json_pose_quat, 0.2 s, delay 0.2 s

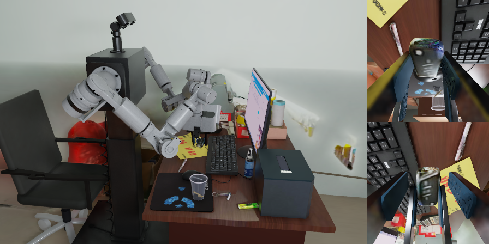R 378 -21 123, 6 36 -93, -99 14 0, 50. L 384 12 117, -6 -36 -93, 99 -14 0, 32. Camera 446 -1434 743, -10 93 -34, 99 10 0
{"right": {"position": [0.378, -0.021, 0.123], "rotation": [0.143, -0.643, 0.742, 0.122], "gripper": 0.050}, "left": {"position": [0.384, 0.012, 0.117], "rotation": [0.119, 0.743, 0.643, -0.141], "gripper": 0.032}}

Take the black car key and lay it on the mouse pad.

{"right": {"position": [0.379, -0.016, 0.111], "rotation": [0.142, -0.643, 0.742, 0.123], "gripper": 0.042}, "left": {"position": [0.384, 0.015, 0.117], "rotation": [0.119, 0.743, 0.644, -0.140], "gripper": 0.021}}
